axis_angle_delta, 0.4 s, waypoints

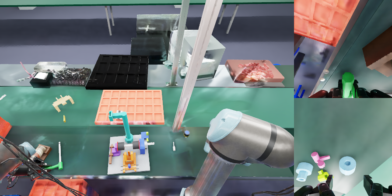R 490 -532 60, 25 -66 -71, 94 35 0, 61. L 237 610 9, 28 -60 -74, 89 45 -3, 20. Camera -59 10 974, 68 4 -73, 5 -100 0

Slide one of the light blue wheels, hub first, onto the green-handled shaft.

right position: 0.4 -1.1 -3.8; rotation: -0.64 -0.77 0.00 0.7; gripper: 6.0
left position: 0.0 0.0 0.0; rotation: 0.60 -0.79 -0.17 0.1; gripper: 0.0
